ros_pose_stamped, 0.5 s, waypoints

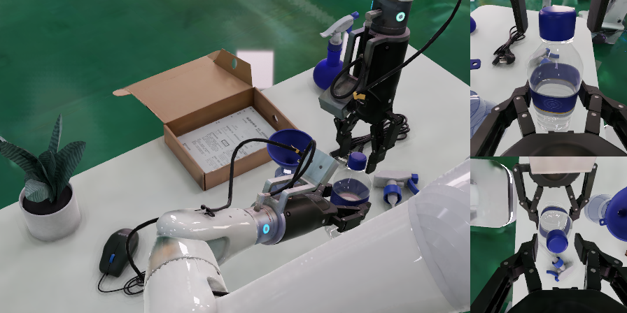R 344 -56 229, -10 18 -98, 99 8 -9, 54. L 337 -49 140, 6 -89 -45, -99 -11 9, 64. Camera -162 590 1050, 56 -42 -72, -61 -79 0
right_pose: {position: {x: 0.3442, y: -0.0559, z: 0.2290}, orientation: {x: -0.676, y: -0.730, z: -0.034, w: 0.100}}
right_gripper: {position: 0.0536}
left_pose: {position: {x: 0.3366, y: -0.0486, z: 0.1404}, orientation: {x: 0.648, y: -0.550, z: 0.366, w: 0.377}}
left_gripper: {position: 0.0639}

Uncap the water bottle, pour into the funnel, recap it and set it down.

right_pose: {position: {x: 0.3470, y: -0.0621, z: 0.2567}, orientation: {x: -0.676, y: -0.729, z: -0.034, w: 0.100}}
right_gripper: {position: 0.0547}
left_pose: {position: {x: 0.3365, y: -0.0476, z: 0.1378}, orientation: {x: 0.650, y: -0.551, z: 0.365, w: 0.375}}
left_gripper: {position: 0.0243}
